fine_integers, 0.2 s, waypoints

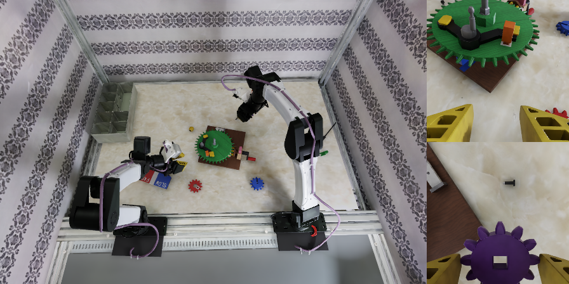R 446 -135 123, 18 17 -97, 71 -70 2, 60. L 244 144 84, 29 -84 -46, -93 -37 9, 36. Camera -177 22 957, 50 0 -87, -2 -100 -1
44591,-13466,12265,-28003,-11789,-3615,5953,24368,14383,8444,18924,-12138,10650,3569

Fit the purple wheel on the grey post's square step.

42298,-10512,14380,-27084,-13075,-3388,4850,24344,14384,8431,18923,-12132,10637,3540
